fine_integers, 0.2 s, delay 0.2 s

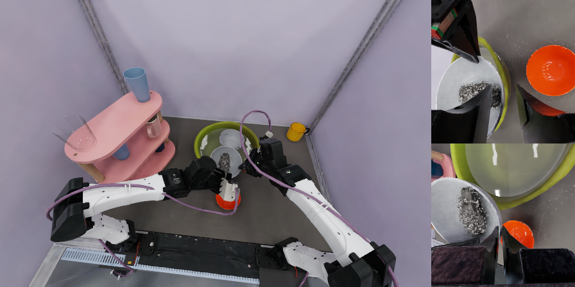R 291 -123 205, 63 40 -67, -3 -85 -53, 4. L 236 -62 192, 34 -78 -53, -77 9 -63, 34. Camera -87 -35 827, 62 4 -79, 9 -100 2
29095,-12289,20521,-24618,2838,-8610,441,23588,-6182,19243,14207,-22055,14400,3442

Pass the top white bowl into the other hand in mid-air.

29094,-12297,20515,-24618,2839,-8610,0,23588,-6178,19136,14283,-22053,14426,2957
